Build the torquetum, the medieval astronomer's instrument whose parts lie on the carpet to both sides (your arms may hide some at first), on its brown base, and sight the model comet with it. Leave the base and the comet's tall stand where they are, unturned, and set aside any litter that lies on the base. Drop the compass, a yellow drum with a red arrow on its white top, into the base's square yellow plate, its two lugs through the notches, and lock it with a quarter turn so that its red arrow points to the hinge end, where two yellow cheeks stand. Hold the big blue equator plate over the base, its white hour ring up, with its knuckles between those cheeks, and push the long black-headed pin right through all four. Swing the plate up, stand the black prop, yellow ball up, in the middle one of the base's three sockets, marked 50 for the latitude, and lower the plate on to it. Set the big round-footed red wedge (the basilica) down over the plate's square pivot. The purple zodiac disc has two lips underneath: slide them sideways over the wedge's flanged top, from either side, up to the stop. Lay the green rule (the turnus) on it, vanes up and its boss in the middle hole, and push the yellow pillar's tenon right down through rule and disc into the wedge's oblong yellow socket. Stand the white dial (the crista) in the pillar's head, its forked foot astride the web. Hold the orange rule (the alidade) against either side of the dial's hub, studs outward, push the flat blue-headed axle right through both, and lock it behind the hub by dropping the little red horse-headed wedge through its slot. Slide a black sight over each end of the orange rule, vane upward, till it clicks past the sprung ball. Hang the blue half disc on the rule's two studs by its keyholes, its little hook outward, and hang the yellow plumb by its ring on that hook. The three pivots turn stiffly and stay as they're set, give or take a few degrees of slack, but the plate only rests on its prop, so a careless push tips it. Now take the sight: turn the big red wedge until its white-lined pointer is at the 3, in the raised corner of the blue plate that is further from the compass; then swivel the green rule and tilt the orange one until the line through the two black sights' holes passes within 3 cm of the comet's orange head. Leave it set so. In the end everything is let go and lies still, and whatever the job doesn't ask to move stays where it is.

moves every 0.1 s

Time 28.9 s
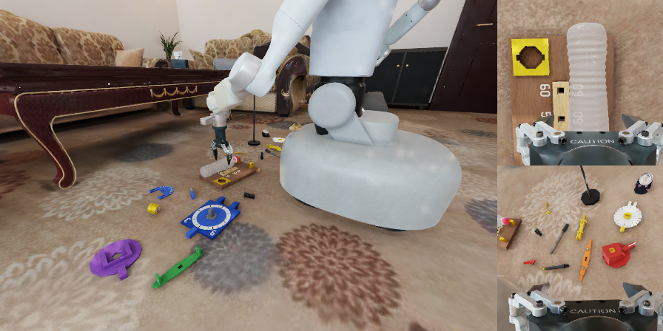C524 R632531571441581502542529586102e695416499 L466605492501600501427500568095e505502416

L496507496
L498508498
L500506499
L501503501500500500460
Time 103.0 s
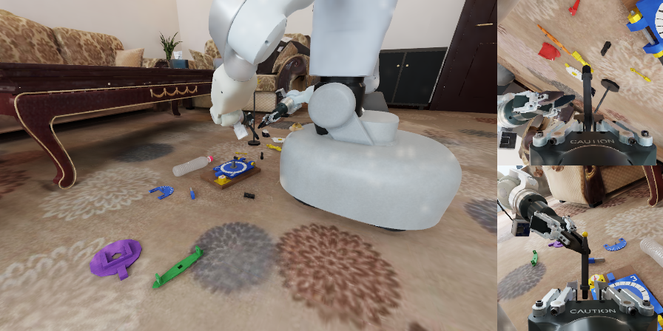C524 R514561501435538434442532575024e642508514 L502557496527537589414551505011e500482355

hold
hold
hold
L494501496500499503490
L487501492500499505490
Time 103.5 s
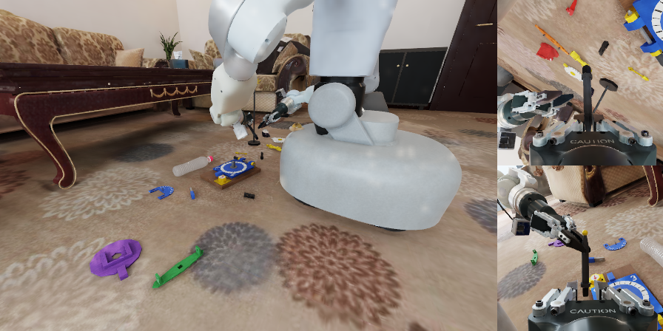C524 R514561501436538434442532575024e642508514 L501557495526538589413548505011e500481354

R496497499495505490511 L478515486500498508490
R493494498491510479511 L471527483500498511490
R486495495488515471508 L466537477498498511490
R483502496485520464500 L464537476498498511490
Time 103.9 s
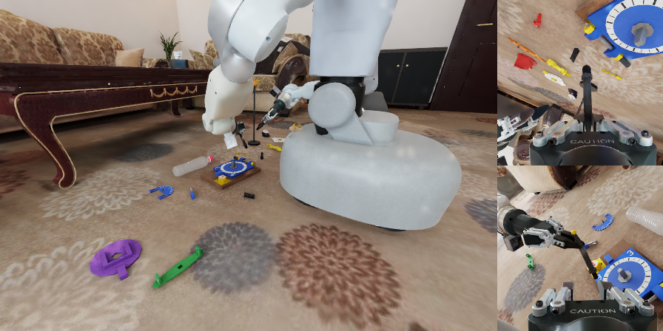C524 R509560500438548438468558575035e639508516 L488566488518541589406534503011e500481354

R487498495491512480500 L478524484498498506490
R499521499490517467500e487439614 L478521483498499507490
R499532495486525454500e466446595 L468524479499499511490
R495538493483533447500e454465567 L457527471497498513490
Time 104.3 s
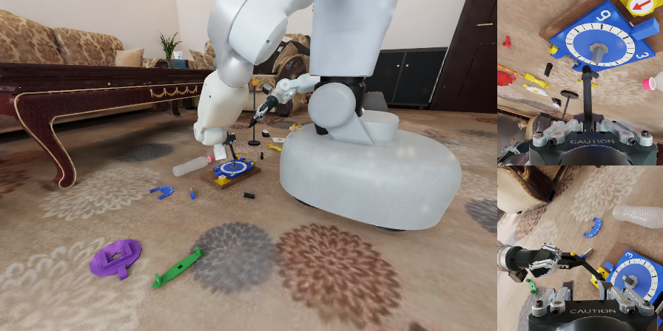C524 R500558499437553443496571570035e635498539 L477575480511544589402521501011e500481354

R497545494481539439500e447486538 L455522471497498513490
R499551490480544435500e442503515 L455515473497498514490
R501553484478548433500e435517495 L456513472496498514490
R502552474477551434500e431528475 L467513480497498510490
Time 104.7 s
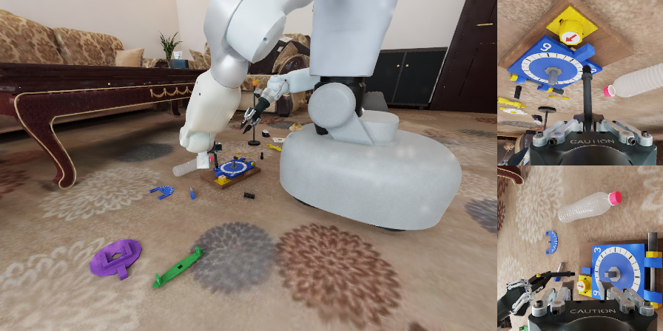C524 R491566503440568457546573551035e625497545 L462581470501549587400504499011e500481354

R503549468477552437500e428533460 L478516486498499507490e504509505
R500543463480552445500e429532450 L491511495499500504490e505509504
R492534466485550456500e433524450 L497505498
R483528478493547469500e443514456
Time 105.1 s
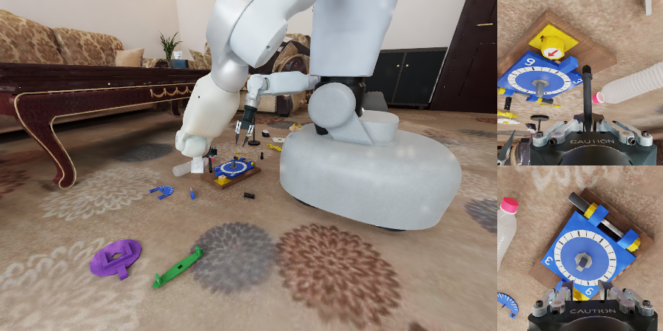C524 R489583495471591470595526484035e600508530 L456585467497550586400498498011e501483355

R481528490499543476500
R486529493501534482500
R489528493501526487500
R496518498501514493500
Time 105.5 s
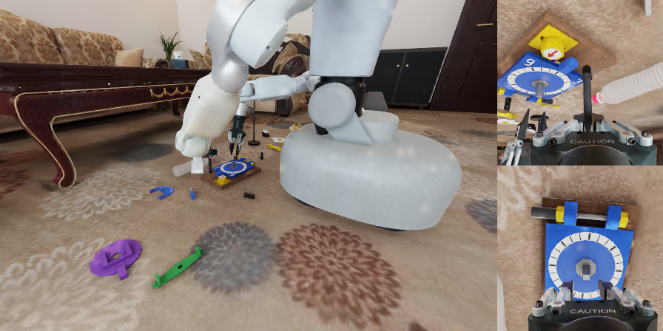C524 R482594492485597483576501435035e582510514 L456585467497550586400498498011e501483355

R499506499500503498500
R499501502
hold
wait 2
R499509499
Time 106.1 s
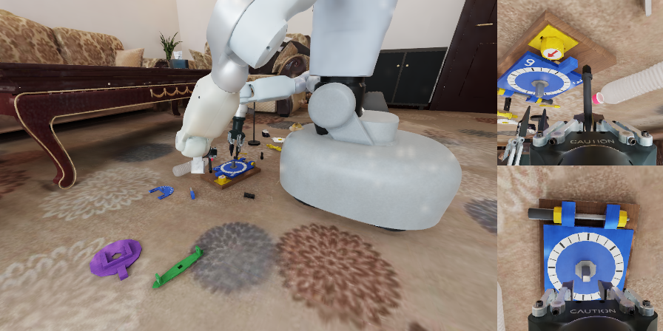C524 R481596492485597484575501434035e581510513 L456585467497550586400498498011e501483355

R499516497
R501513496
R501512496
R499511497
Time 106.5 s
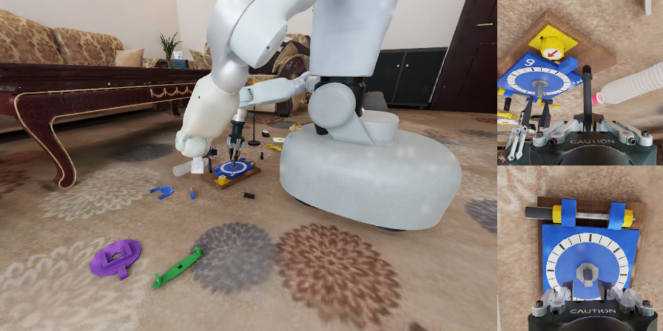C524 R481601491485597484575501434035e580510511 L456585467497550586400498498011e501483355

R500511497
R500509498
R500506498
R500506497e497498504
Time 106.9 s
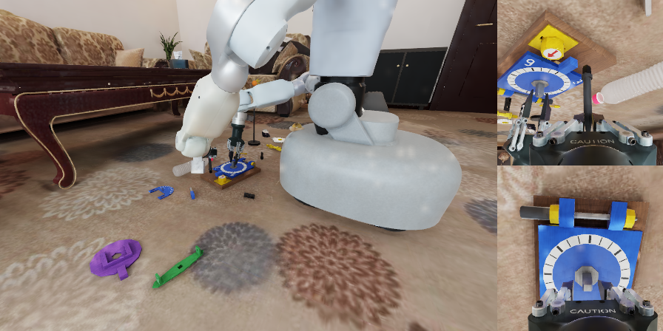C524 R480604490485597483575500434035e579510510 L456585467497550586400498498011e501483355

R499506497e496497505
R501508501
R502506502
R501503499500500499465
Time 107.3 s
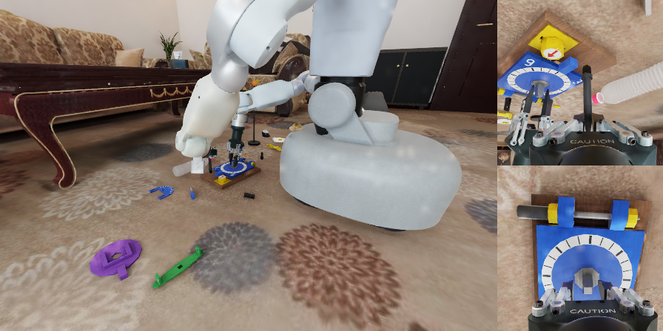C524 R480606491485598484575500434029e578509510 L456585467497550586400498498011e501483355

R500501498499500500465
R500500498499500500477
R499500499500500500487
R499500500500500500487
R499500500500500500487
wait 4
R500496500497500503490
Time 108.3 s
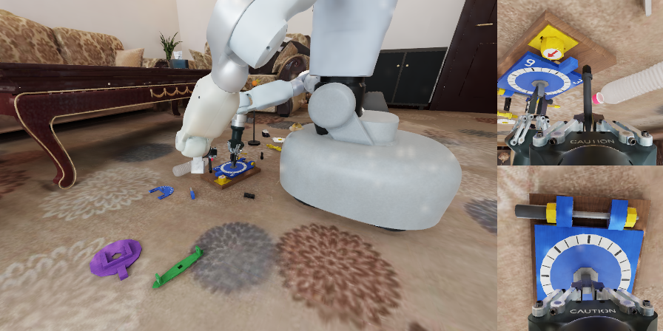C524 R480606490486597483575499434014e577509510 L456585467497550586400498498011e501483355

R501493501493500506490
R501488502490500509490
R501486503489501511490
R502486504489501512490
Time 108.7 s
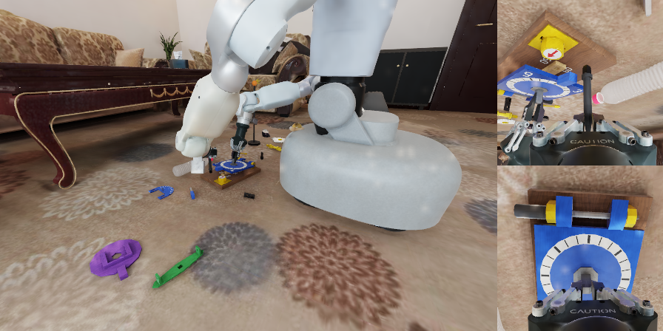C524 R481602491473591469575500434014e589512513 L456585467497550586400498498011e501483355

R503486504488500512490e531504511
R504486505488500511490e528503509
R505487506489501511490
R505487506489501511490
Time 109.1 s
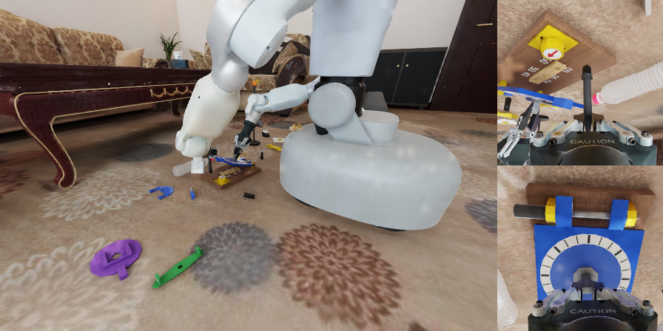C524 R483597492458578454575501434014e600513515 L456585467497550586400498498011e501483355

R505487507488500511490
R506488508488500511490e515504488
R506489508489501511490e511505483
R506490509488502511490
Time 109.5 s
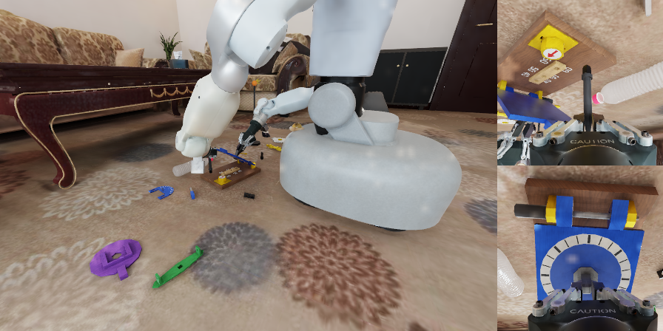C524 R485592495446562442575503434014e606515512 L456585467497550586400498498011e501483355

R507490509488501511490
R506492508490501509490e497503487
R505495507492500507490e492504483
R503496507493501506490
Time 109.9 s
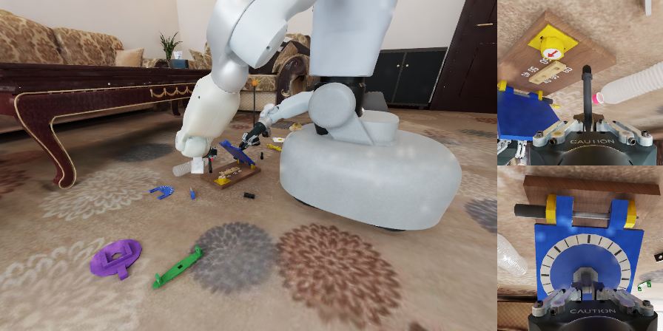C524 R488589497439546435574504433014e605515509 L456585467497550586400498498011e501483355

R503497505495501504490
R503497505495501504490
R504497506494500505490e489501494
R503497505495500504490e488501492
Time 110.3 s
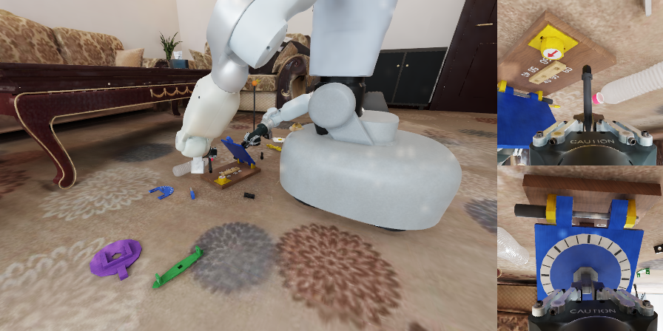C524 R489588499437537432574504433014e603516508 L456585467497550586400498498011e501483355

R500499504497501502490
R500500502
hold
hold
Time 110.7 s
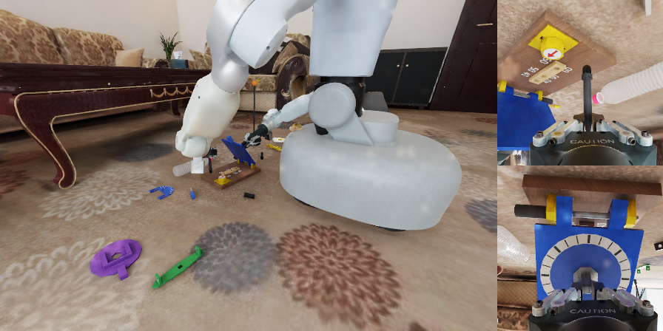C524 R489588499436535431574504433014e601516507 L456585467497550586400498498011e501483355

hold
L508495503
L515490506
L531491513
L541494518
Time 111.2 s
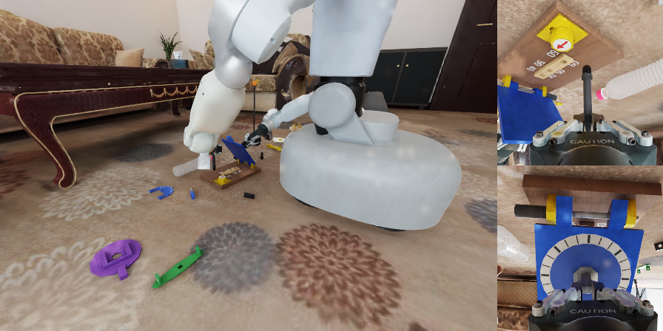C524 R489588499436535431574504433014e601516507 L460583469495550586400497496011e502481353

L550498523
L549500526
L532509533
L517517538
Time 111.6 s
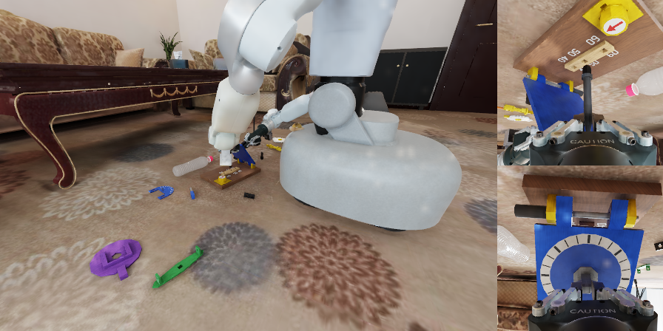C524 R489588499436535431574504433014e601516507 L479585482497550587400498498011e504485354

L502517531
L497515522
L497509510
L498503502
